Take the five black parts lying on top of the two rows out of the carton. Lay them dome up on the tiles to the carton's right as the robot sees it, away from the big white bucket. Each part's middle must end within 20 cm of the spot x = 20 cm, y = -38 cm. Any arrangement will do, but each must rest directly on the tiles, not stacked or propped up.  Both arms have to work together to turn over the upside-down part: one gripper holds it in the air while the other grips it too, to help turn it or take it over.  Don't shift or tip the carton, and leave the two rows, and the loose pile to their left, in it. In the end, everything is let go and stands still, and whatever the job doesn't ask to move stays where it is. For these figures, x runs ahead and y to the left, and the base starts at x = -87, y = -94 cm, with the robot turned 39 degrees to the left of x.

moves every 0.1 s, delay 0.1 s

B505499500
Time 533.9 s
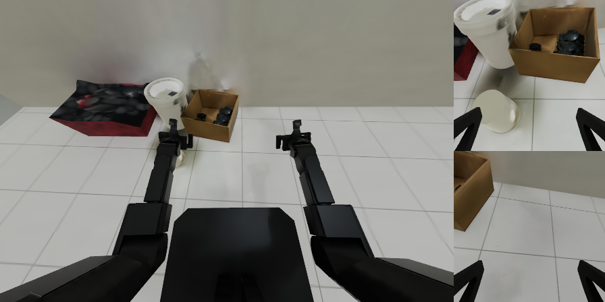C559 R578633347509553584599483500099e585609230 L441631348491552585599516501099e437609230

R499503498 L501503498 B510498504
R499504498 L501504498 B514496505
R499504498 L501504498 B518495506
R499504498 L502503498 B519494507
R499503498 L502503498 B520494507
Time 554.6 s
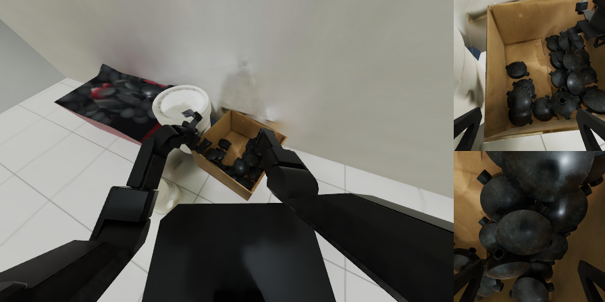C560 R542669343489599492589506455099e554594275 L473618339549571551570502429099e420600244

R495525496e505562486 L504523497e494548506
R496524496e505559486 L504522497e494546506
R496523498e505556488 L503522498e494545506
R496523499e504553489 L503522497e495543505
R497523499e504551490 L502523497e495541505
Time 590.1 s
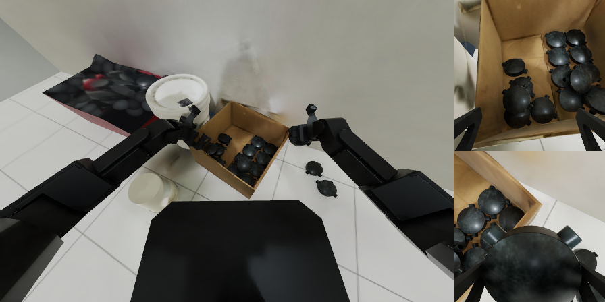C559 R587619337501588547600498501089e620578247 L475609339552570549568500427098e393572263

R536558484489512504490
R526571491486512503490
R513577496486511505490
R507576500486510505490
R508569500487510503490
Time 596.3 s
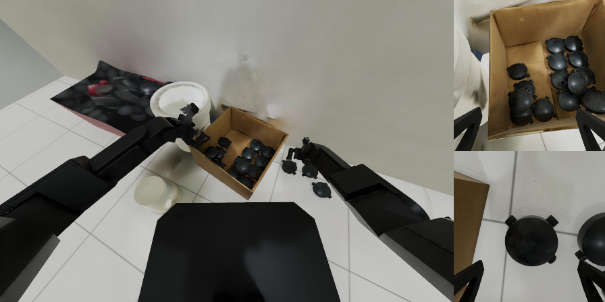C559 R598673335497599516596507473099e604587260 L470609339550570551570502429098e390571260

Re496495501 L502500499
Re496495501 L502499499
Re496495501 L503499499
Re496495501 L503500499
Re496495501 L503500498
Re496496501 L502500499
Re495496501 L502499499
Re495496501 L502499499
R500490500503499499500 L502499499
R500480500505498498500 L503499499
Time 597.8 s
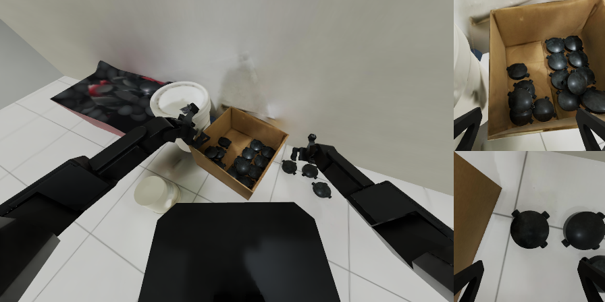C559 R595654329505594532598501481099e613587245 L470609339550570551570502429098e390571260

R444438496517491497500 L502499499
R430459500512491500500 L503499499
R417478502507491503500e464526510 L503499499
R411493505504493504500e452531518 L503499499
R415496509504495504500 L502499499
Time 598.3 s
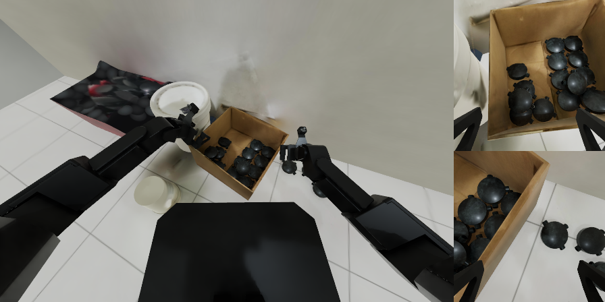C559 R569635327506586551600497493099e608591240 L470609339550570551570502429099e390571260

R420494512505495501500 L503499499
R423496511504495501500 L502499499
R425513507499496501500 L503498499
R431524507495497500500 L502499499
R446545506486499500500 L503499499
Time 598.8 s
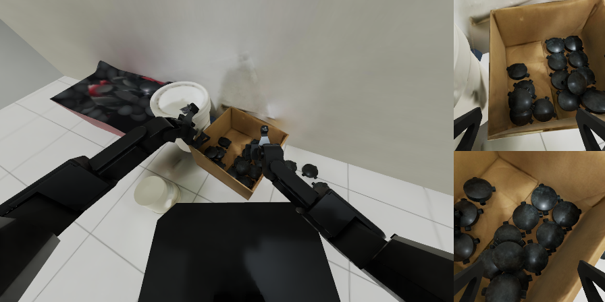C559 R535634330501583556600499500099e586601249 L470609339550570551570502429099e390571260

R459558505481501500500e448504521 L503499499
R483565496475502498500e462499518 L503499499
R497565486470504499500 L503498499
R512551490478503498500 L502499499
R518541495485503498500 L503499499
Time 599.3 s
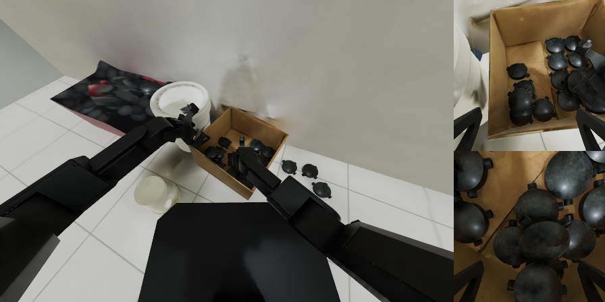C559 R515660327498597524600501503099e565603259 L470609339550570551570502429099e390571260

R513530495492503499500 L503499499
R509522499497503499500 L503499499
R500509501 L503499499
R497501501 L503498499
R496497504 L503499499
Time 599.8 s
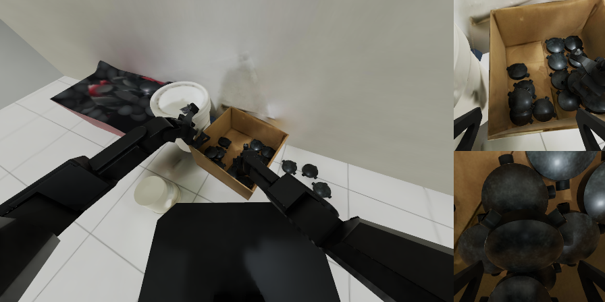C559 R523674324503599511600497500099e564602261 L470609339550570551570502429099e390571260

R496497504 L502499499
R496497504
R496497503
R496497503
R496497503
R497497503
R497497503
R497497503
R497498503
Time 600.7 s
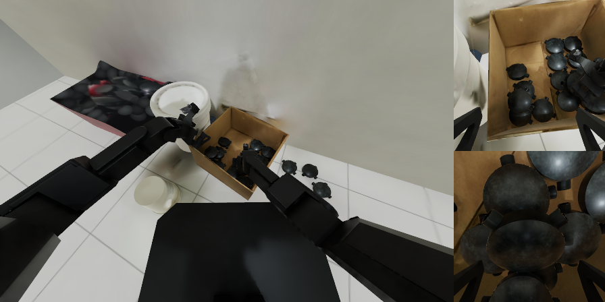C559 R522674324502599511600498500099e564602261 L470609339550570551570502429099e390572261

R498498502
hold
hold
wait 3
R499502502501499500500
R498505503503499500500
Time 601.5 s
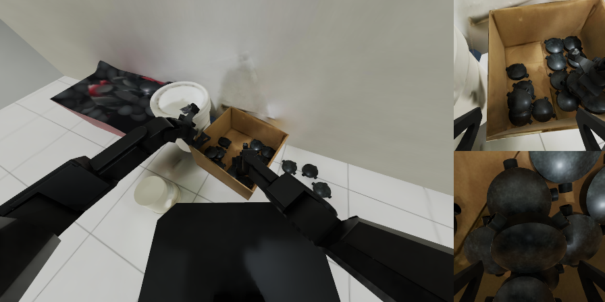C559 R522674325501599512600499500099e563602262 L470609339550570551570501429099e390572260

R498511503
R498515501
R501517501
R502516501
R503512501
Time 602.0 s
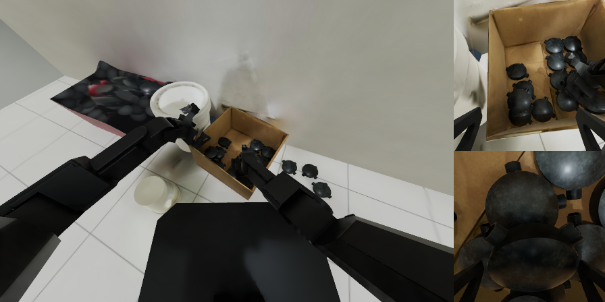C559 R521680327501599515600499500099e561602263 L470609339550570551570501429099e390572260

R501509500
R500504501
hold
R499499501
R499498501
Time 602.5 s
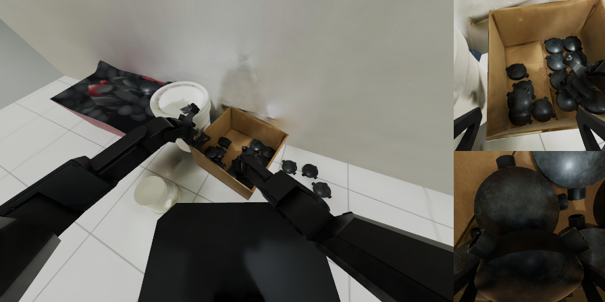C559 R522683327502599514600498500099e559601264 L470609339550570551570501429099e390572260

R499498501
R499498501
R499498501
R499498501
R499498501
R499498501
R499498501
R499498501
R499498501
R499499501500500500460
R499499501500500500460
R500499500500500500460
R501500499500500500460
R501500499500500500460
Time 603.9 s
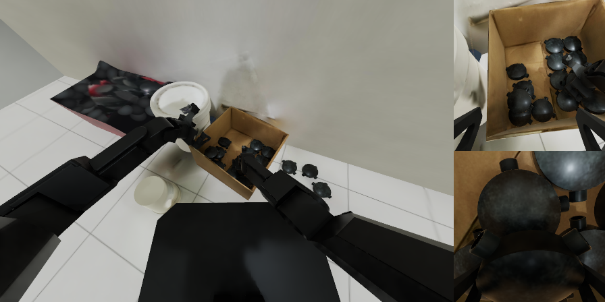C559 R521683327501599514600499500089e559601265 L470609339550570551570501429099e390572260

R501492500
R502484501
R501473506503500500490
R505468509506500499490
R507456515511500498490
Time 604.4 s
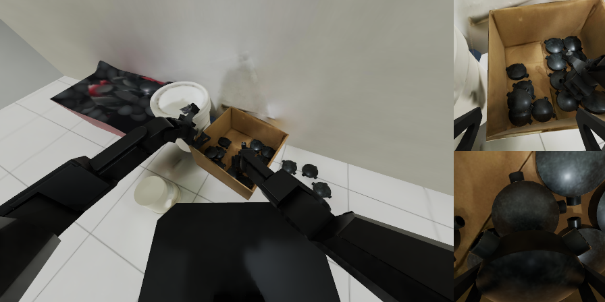C559 R520677329500599514600500499089e560601265 L470609339550570551570501429099e390572260

R505447518515501497490
R506434518518501498490
R509428514518500498490
R518428505518501498490
R524431499517501498490
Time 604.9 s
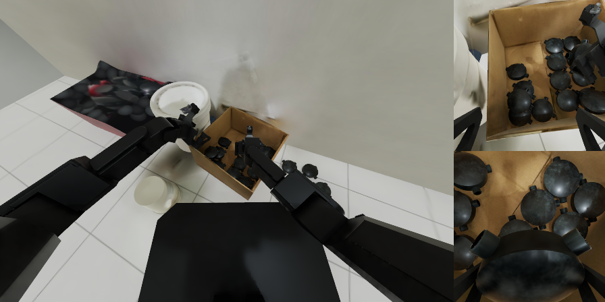C559 R526646339507592538600496492089e570601262 L470609339550570551570501429099e390572260

R536447483510501500490
R549462471505501501490
R561482460500502501490
R565493456498503502490
R563500456497503502490
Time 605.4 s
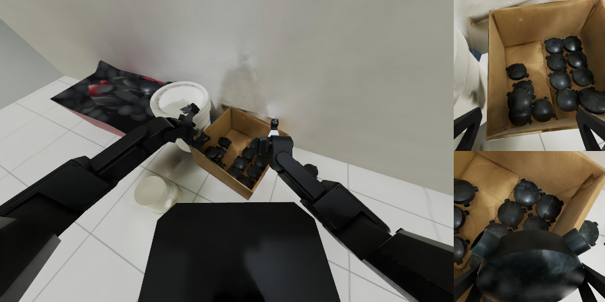C559 R547628329508588547599497488089e591598251 L470609339550570551570501429099e390572260

R562504456497502502490
R556521462492506502490
R551537466487510503490
R532556479482514505490
R527570486477518503490
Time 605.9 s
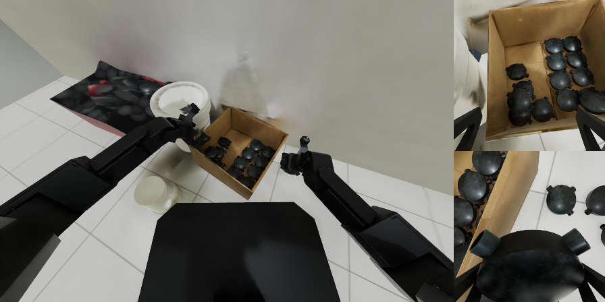C559 R572638311504594533598504478089e607593233 L470609339550570551570501429099e390572260

R514580490475518505490
R508577497478517505490
R510572498479516503490
R511569494478515503490
R509559492482513503490
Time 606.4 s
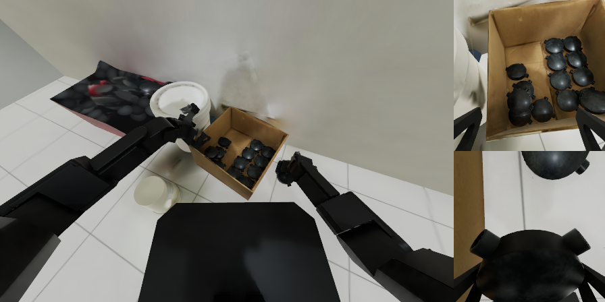C559 R576673310498600497588501452089e595598243 L470609339550570551570501429099e390572260

R510550491485511501490
R508539489490506500490
R507530490494503499490
R505520490496502499490
R504514492497501499490
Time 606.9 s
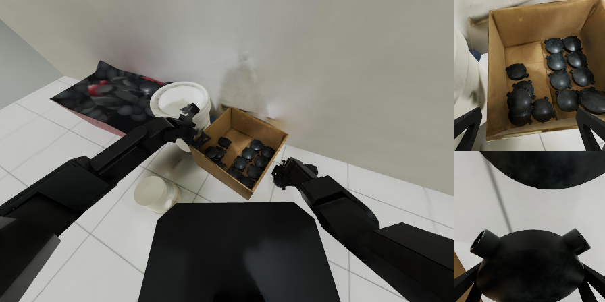C559 R577692309494598483582495443089e586598257 L470609339550570551570501429099e390572260

R503507495
R503503496
R502501498
R502501497
R501501497
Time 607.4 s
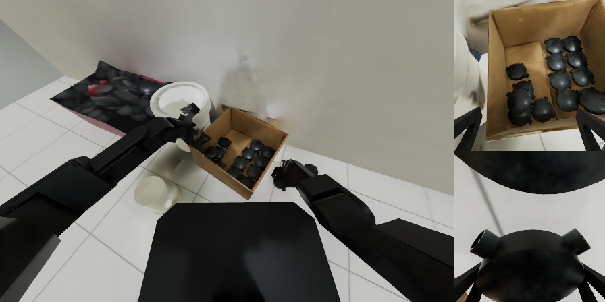C559 R578695308494598482582494443089e584598260 L470609339550570551570501429099e390572260

R501501497
R501500497
R501500497
R501501497
R501501497
R501500497
R501501497
R501501497
R501501497499501500514
R501501497499501500512
R501500497499500500511
R501500497
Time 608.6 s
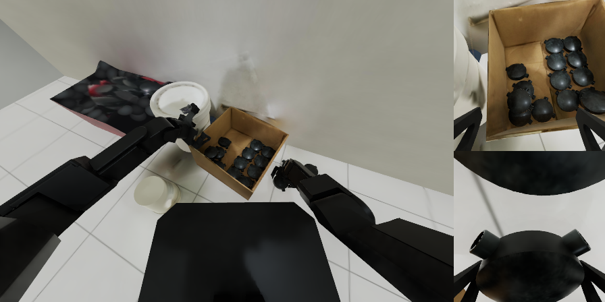C559 R578695309494598482582494443098e584598260 L470609339550570551570501429099e390572260

R502500497
R502500497
R502501497
R506495494
R510489491
R509479495
R512474494502499498500
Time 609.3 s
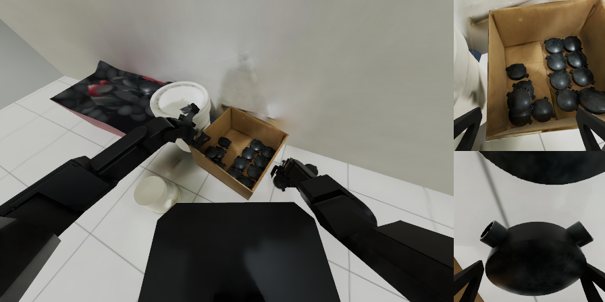C559 R577692308492598481582496442099e586598257 L470609339550570551570501429099e390572260

R508461499507491497500
R503450502511485497500
R500437501515480496500
R497430500516478496500
R493426500517476497500
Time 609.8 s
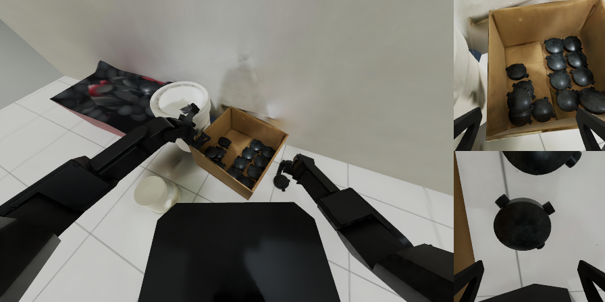C559 R580670307498600493590498457099e599597243 L470609339550570551570501429099e390572260

R490426500518476497500
R480431504517475497500
R470437507516475497500e527477506
R454455518508482499500e505488533
R446467528501489499500
